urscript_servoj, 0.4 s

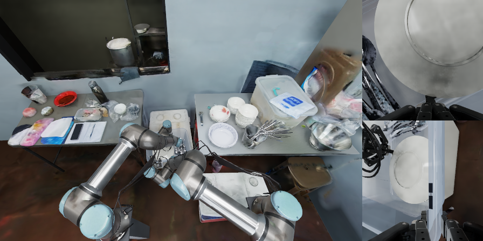R joints 144 -8 68 -176 -116 -48, 463 263 -279, 58 6 -81, -81 -9 -58, 23. L joints 59 -3 58 -145 -90 -10, 714 126 -385, 1 0 -100, 36 93 0, 0. Camera -97 50 971, 62 -3 -78, -7 -100 -1
servoj([2.5089, -0.1369, 1.1872, -3.0674, -2.0227, -0.8361]) # right
rq_move(189) # right
servoj([1.0284, -0.0551, 1.0095, -2.5319, -1.5716, -0.1687]) # left
rq_move(255) # left

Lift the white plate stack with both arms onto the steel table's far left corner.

servoj([2.5089, -0.1369, 1.1872, -3.0675, -2.0237, -0.8361]) # right
rq_move(255) # right
servoj([1.0331, -0.0582, 1.0028, -2.5094, -1.5747, -0.1628]) # left
rq_move(254) # left
